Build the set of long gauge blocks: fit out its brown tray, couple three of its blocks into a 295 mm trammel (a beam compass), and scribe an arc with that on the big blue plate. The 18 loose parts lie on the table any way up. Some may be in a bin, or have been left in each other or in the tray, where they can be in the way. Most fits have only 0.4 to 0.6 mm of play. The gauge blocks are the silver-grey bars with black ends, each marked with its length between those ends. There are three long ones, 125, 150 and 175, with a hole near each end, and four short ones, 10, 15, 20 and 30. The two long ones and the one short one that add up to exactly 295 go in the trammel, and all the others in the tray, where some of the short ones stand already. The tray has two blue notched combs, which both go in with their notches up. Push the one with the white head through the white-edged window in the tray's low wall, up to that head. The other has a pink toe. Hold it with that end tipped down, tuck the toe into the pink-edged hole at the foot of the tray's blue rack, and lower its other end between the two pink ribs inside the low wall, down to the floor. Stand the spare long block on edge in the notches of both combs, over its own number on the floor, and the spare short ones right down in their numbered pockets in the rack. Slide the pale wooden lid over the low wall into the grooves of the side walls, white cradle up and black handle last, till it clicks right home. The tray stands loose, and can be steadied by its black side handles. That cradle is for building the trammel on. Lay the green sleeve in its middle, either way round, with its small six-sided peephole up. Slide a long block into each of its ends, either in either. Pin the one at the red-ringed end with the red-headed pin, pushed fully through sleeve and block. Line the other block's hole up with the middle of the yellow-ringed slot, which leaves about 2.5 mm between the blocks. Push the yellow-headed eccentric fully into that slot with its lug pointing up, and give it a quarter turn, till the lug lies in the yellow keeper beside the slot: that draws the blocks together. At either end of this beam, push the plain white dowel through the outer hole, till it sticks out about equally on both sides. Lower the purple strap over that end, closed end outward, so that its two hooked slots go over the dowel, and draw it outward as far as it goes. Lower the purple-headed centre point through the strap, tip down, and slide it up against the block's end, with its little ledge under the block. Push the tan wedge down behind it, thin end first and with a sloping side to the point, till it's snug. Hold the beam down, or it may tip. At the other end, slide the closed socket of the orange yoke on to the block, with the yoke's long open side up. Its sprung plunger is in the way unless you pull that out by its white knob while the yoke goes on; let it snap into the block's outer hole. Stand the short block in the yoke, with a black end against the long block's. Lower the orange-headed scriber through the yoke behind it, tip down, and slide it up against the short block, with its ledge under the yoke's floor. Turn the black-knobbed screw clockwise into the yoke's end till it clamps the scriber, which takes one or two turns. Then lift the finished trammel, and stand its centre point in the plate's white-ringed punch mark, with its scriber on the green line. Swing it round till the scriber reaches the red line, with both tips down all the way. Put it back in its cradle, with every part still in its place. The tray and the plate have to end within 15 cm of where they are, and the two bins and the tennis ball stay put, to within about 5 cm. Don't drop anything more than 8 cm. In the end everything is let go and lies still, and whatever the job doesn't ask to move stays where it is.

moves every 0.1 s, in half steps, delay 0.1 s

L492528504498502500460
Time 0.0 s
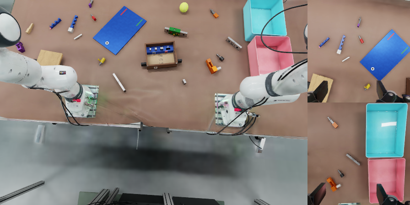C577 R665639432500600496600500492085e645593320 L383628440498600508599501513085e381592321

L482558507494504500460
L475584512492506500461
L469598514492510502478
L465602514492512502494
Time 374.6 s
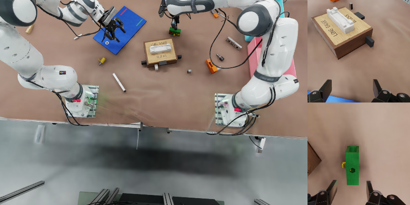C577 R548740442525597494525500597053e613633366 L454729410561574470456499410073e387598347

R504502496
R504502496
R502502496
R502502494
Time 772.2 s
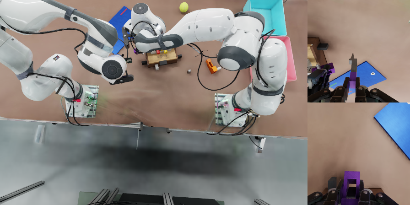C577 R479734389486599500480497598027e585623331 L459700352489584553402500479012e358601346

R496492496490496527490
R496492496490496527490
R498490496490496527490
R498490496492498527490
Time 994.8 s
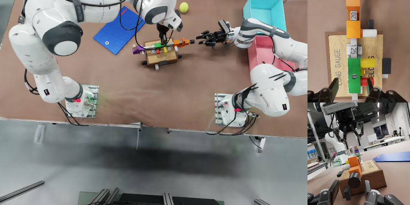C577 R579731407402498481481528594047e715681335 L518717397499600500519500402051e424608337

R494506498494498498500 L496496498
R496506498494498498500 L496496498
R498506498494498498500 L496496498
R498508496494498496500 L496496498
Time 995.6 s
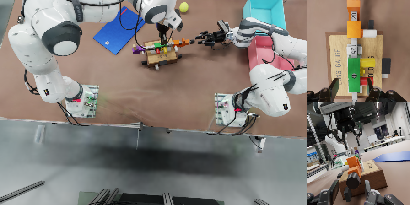C577 R578732408402498480480531593047e714678338 L518716396499600500519500402051e424607337

L496504498
L496502498
R498496498
R498496498
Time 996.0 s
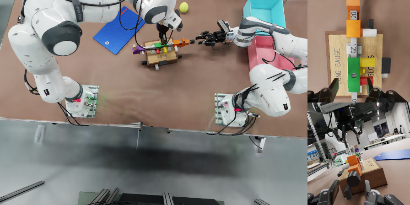C577 R579732407402499479480531593047e714676339 L518717396498600500519500402051e424607337

R498496500
R498496500
R498496500
R498496500
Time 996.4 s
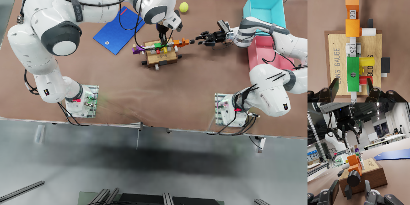C577 R579732407402499479480531593047e714676339 L518716396498600500519500402051e423607336

R496496500 L500502504
R496496500 L500502504
R498496500 L500522504
R498496502 L500538502
L500542502
L502546502
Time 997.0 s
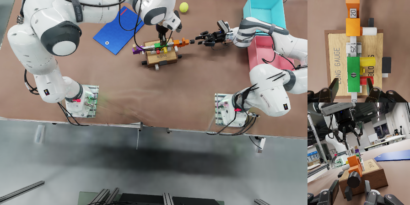C577 R579732407402498480480531593047e714677339 L517718396499600500519501402051e423607336

L506544504
L510542505
L510538505
L512536505
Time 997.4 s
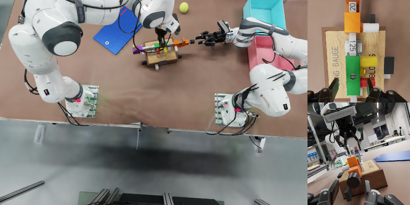C577 R579731407402497480480531593047e714677338 L516723396498600501519501402051e424608337

L512534503
L512532503
L512532503
L512528503
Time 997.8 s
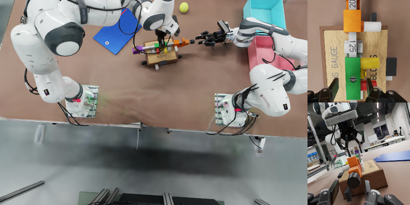C577 R579731407402497480480531593047e714677338 L516726396498600501519501402051e425609337

L512522503
L512518503
L512514503
L512512503
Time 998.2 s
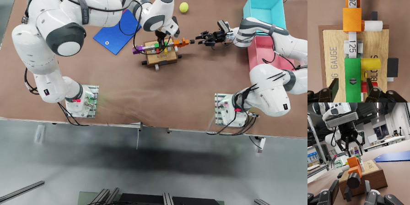C577 R579731408402497480481531593047e714677338 L516727396498600501519501402051e426609337

L512512501
L512508501
L512504503
L510500503
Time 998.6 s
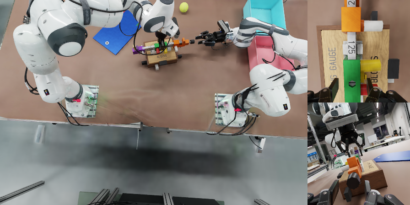C577 R579731408402498480481531593047e714677338 L516729396498600501519501402051e427610338

L508496504
L504496502
hold
L498498496
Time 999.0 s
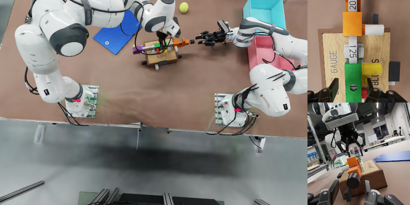C577 R579731408402498480481531593047e714677338 L518729397499600502519502402051e427610338

L496500494
L496500494
L498500496
hold
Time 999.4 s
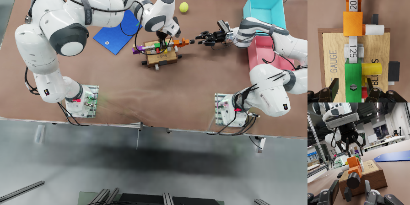C577 R579731408402498480481531593047e714677338 L518729396499600501520501402051e427610338

hold
L500498500500502498460
L500498500500502498460
L500498500500502498460
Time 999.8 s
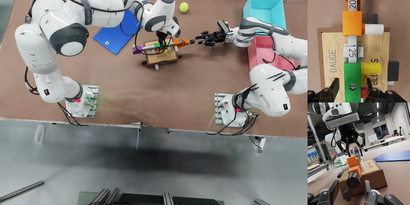C577 R579731408402498480481531593047e714677338 L518729396498600500520500402041e427610338

L498498500500502500467
L498498500500500500471
L498498500500500500471
L498498500500500500471
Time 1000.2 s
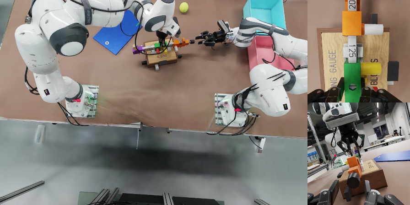C577 R579731408402498480481531593047e714677338 L518729396499600500520500402029e427610338

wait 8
R496502498516500503500
R490502497532502506500
R484500497547502511500
R480494497555502515500e496510504
R478490499557504519500e496514506
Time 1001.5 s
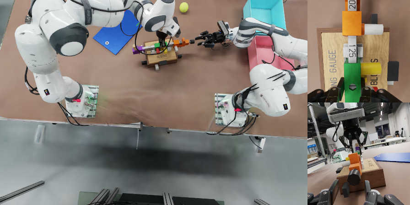C577 R578733406402501479480518596047e714677338 L518729396499600500520500402029e427610338

R476490503557504519500
R474492504555504519500
R474492504555504519500
R474492504555504519500e494522508
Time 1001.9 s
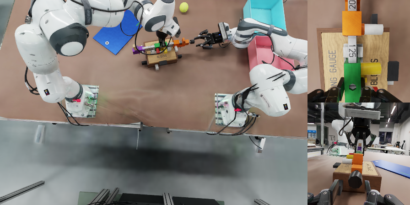C577 R576733405402502479479489597047e714678339 L518729396499600500520500402029e427610338

R472490506555504521500e492522508
R470490504549504519500
R470490506539504518500
R474490506525504517500
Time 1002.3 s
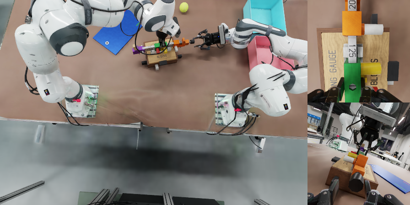C577 R573733404402503479479463590047e713678340 L518729396499600500520500402029e427610338

R474488506515504513500e493518510
R474488506509504512500e491514513
R472488506505504512500
R474488508503504512500
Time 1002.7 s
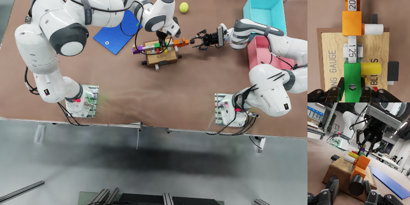C577 R571733404402503479479455587047e713679341 L518729396499600500520500402029e427610338

R481488509501506512500
R487486511501506512500
R491486511499506512500
R493486510499506512500
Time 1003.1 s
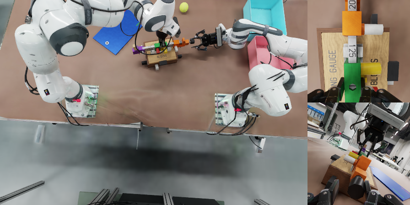C577 R569733403402504478479454586047e712679343 L518729396499600500520500402029e427610338

R493486510499506512500
R492488508501506510500
R494494506500504506500
R496496504
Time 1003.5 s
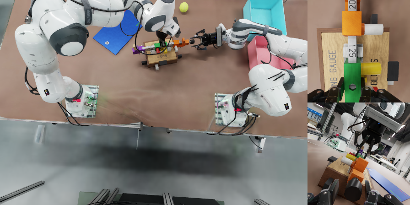C577 R568732404402500480482454587047e712680343 L518729396499600500520500402029e427610338

hold
hold
R504502502
R504502502
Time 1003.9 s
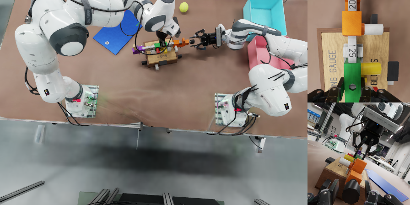C577 R568731405402499481484454587047e712681342 L518729396499600500520500402029e427610338

R504502502
R504502502
R504502500
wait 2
R502502498500498500460
R502502498500498500460
R502502498500498500460
R500502498500498500470
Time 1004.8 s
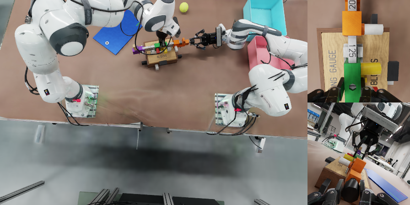C577 R568731405402499481484454587029e712681342 L518729396499600500520500402029e427610338

R500502498500498500473
R500502498500498500473
R500502498500498500473
hold
hold
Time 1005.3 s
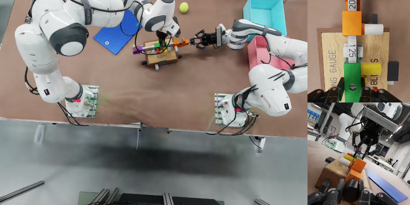C577 R568731405402499481484454587028e712681342 L518729396499600500520500402029e427610338

hold
hold
hold
hold
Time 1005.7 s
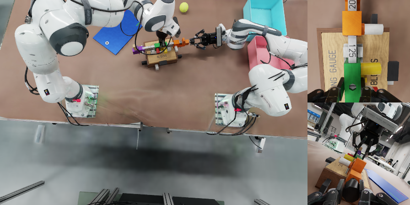C577 R568731405402498481484454587028e712681342 L518729396499600500520500402029e427610338

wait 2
R498502498
R494502498
R494502498455500491490
R494502498411500481490
R494502496374498473490e475406546
R496500496360494468490e465384552
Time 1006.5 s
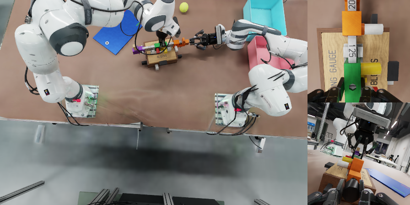C577 R568732405402495483484477596028e711679344 L518729396499600500520500402029e427610338

R496502496356490465490
R496502498354490463490
R498504496352490463490
R498504494352492463490
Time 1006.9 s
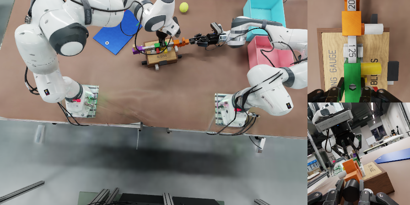C577 R567732406402495483483549585028e707666350 L518729396499600500520500402029e427610338

R500506494350492465490
R500504494350492465490
R502506494350492465490
R502504496350494465490
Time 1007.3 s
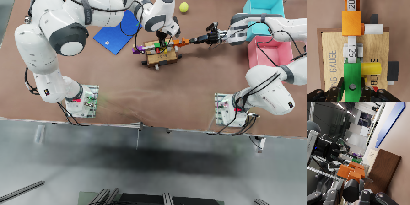C577 R567732405402496483491596526028e700654355 L518729396499600500520500402029e427610338

R502504496394496474490
R502504496439496482490
R504504496471498490490
R504504496484500495490
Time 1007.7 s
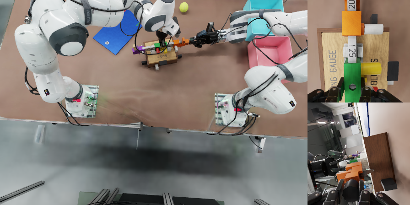C577 R567732405402498481503597476027e694647359 L518729396499600500520500402029e427610338

R504504496488500497490
R504504496490500497490
R502504496494500496490
R502504496
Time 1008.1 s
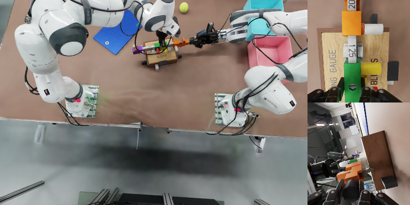C577 R567732405402498482503596471027e693646359 L518729396499600500520500402029e427610338

R502504496
R502504496
R502504496
R500504496
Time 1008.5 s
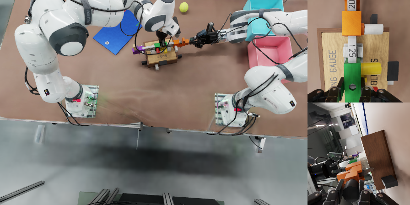C577 R567732405402498482504595470027e693646359 L518729396499600500520500402029e427610338

R500504496
R500504496
R500504496
R500504496
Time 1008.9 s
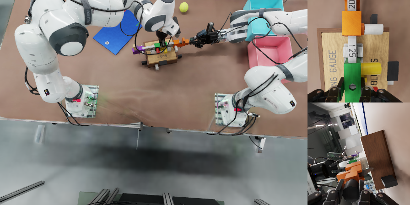C577 R567732405402499482504595470027e693645359 L518729396499600500519500402029e427610338

R500504496
R500504496
R500504496500500500514
R500504496500500500514
R500504496500500500514
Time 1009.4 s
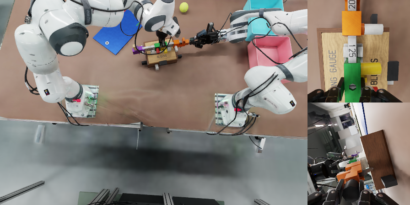C577 R567733405402499482505595470031e693645359 L518729396499600500519500402029e427610338

R500500498500500500508
R498492504
R498490506
R496490506
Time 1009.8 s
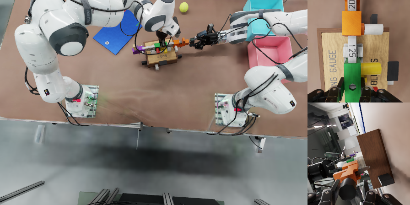C577 R568734404402500482506595469041e693645359 L518729396499600500519500402029e427610338

R496490506
R498490506
R498492506
R500496506
R504498506
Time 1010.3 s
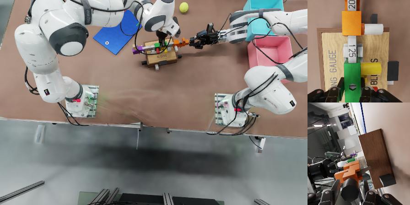C577 R567733404402500481505595470041e693645359 L518729396499600500519500402029e427610338

R508498506
R508498506541500510500
R508498504579500517500
R506500504612500523500
R504500502624502527500
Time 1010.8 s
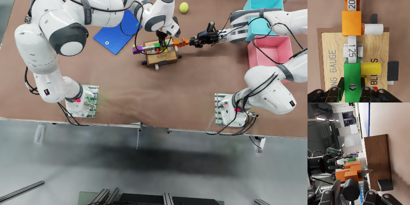C577 R568733405402501481502600493041e694645358 L518729396499600500519500402029e427610338

R500498500628502530500
R496498498628502534500
R496496498628502536500
R494494500630502536500
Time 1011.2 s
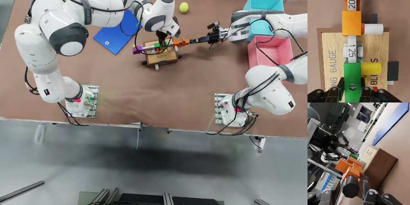C577 R569733405402503479491582557041e699650355 L518729396499600500519500402029e427610338

R492492502630504536500
R490490505630504536500
R490488505630504536500
R490486505630502536500
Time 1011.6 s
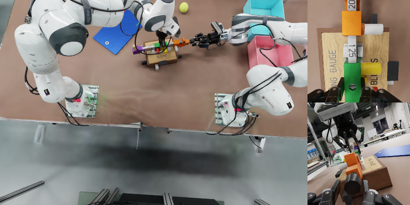C577 R569734404402503479480526595041e705660351 L518729396499600500519500402029e427610338

R490486505592504529500
R490484505551504521500
R490486505521504515500
R490490503510504507500
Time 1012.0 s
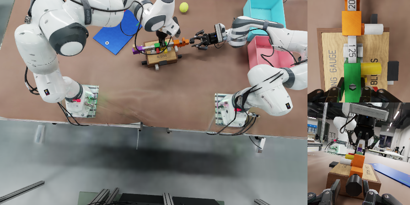C577 R569733405402501480480479596041e709670347 L518729396499600500519500402029e427610338

R492492502504504506460e506522494
R492494502502502504460
R494494498500502504461
R494496498500502504474
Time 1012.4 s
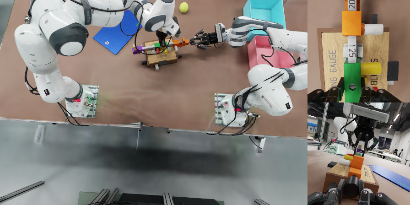C577 R569732405402500480481476595026e709671347 L518729396499600500519500402029e427610338

R496496496500502504474
R496496496500502504475
R496496496
R496498496
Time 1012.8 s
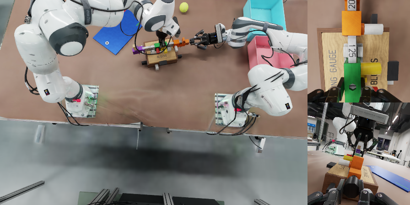C577 R569732405402499481482475595026e710673346 L518729396499600500519500402029e427610338

R496500496
R496500498
R492502496
R490502497
R490502497459498490490
R490502497419496483490
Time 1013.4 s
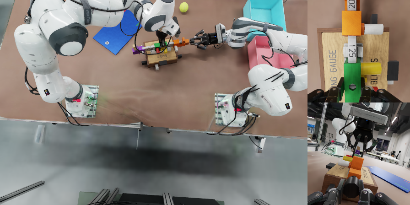C577 R568732405402498482483476596026e710673346 L518729396499600500520500402029e427610338

R492502496384496477490
R494504496370494472490
R494506496366492470490
R496506496366490468490
